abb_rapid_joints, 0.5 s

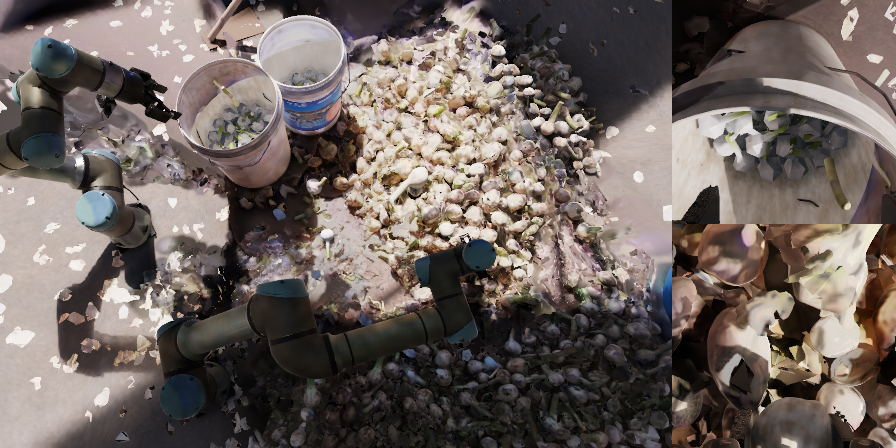R joints 74 -35 40 -114 -85 -4, 927 -406 156, 33 0 -94, 16 99 5, 45. L joints 72 -126 111 -103 -83 -14, 374 361 426, 48 -2 -88, 3 100 -1, 88. Camera 448 -375 1352, 14 23 -96, 86 -52 0
T_ROB_R: MoveAbsJ [74.1,-34.8,39.6,-113.9,-85.5,-4.1], vmax, fine, tool0;
T_ROB_R: g_MoveTo 44.6;
T_ROB_L: MoveAbsJ [72.1,-126.2,111.1,-103.1,-83.3,-14.3], vmax, fine, tool0;
T_ROB_L: g_MoveTo 87.5;

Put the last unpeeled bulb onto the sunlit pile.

T_ROB_R: MoveAbsJ [74.3,-34.4,39.6,-114.0,-85.6,-4.0], vmax, fine, tool0;
T_ROB_R: g_MoveTo 62.0;
